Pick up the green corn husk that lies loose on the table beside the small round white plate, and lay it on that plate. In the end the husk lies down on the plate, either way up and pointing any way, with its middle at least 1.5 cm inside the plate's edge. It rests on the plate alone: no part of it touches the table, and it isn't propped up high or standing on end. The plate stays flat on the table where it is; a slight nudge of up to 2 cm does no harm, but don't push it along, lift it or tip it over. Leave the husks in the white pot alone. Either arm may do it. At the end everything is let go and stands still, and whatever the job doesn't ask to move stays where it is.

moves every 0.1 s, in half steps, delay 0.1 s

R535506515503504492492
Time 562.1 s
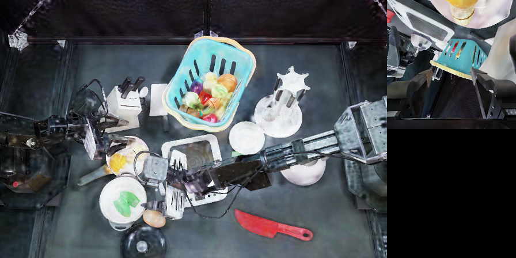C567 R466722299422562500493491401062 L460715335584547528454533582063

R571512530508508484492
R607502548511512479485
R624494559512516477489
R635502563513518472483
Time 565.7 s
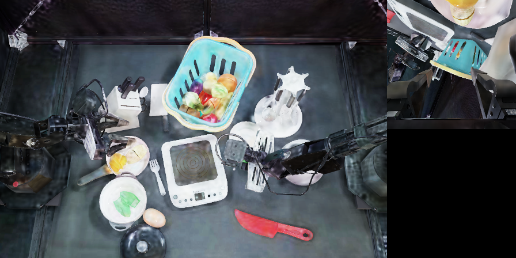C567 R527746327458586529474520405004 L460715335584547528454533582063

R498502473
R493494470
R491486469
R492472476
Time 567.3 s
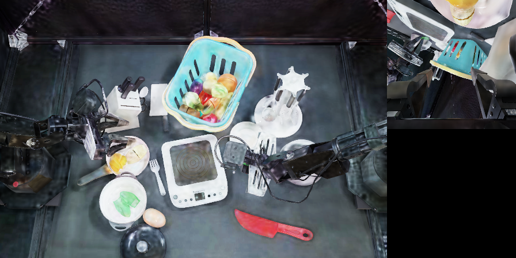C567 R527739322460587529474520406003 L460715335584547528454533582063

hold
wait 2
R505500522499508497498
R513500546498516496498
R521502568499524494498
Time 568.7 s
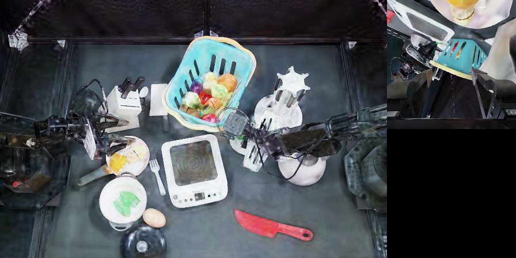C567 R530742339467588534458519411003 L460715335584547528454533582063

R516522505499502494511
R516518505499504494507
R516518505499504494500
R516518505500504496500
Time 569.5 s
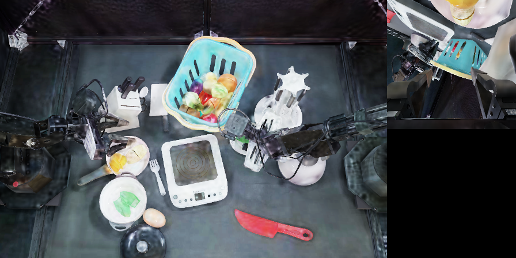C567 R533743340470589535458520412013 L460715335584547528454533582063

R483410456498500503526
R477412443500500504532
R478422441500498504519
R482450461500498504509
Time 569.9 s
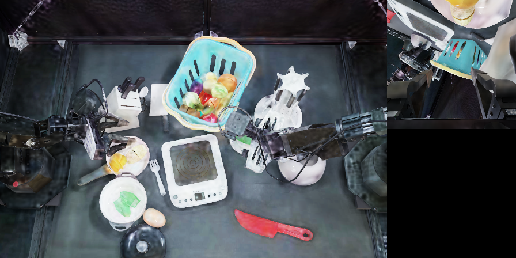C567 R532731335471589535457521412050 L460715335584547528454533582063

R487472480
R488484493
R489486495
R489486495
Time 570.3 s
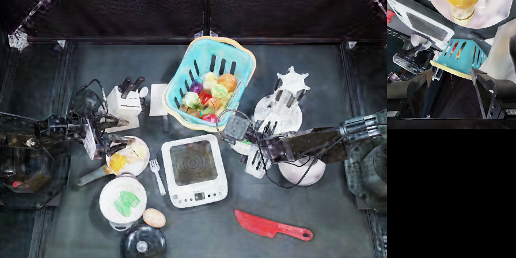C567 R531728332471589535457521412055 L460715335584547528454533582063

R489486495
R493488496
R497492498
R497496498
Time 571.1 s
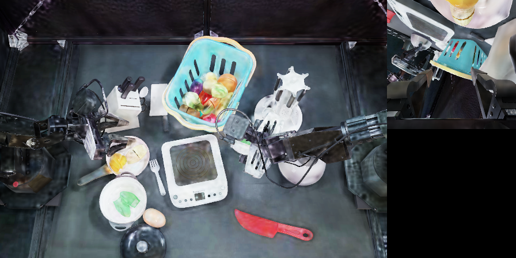C567 R530726331469589535457520412055 L460715335584547528454533582063

hold
hold
hold
hold
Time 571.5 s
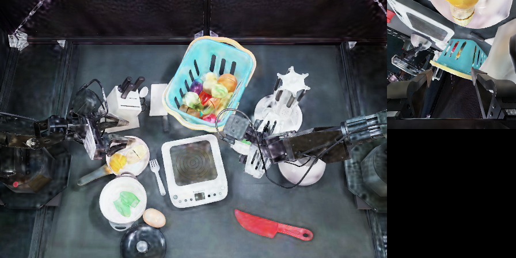C567 R530726331469588535457520412055 L460715335584547528454533582063

hold
hold
hold
hold
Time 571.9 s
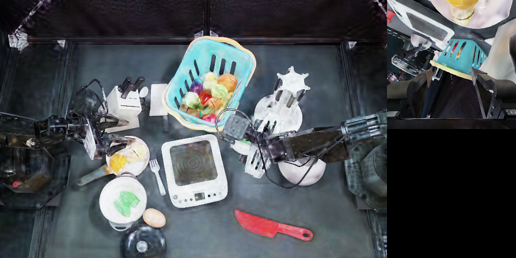C567 R530726331469588535457520412055 L460715335584547528454533582063

done
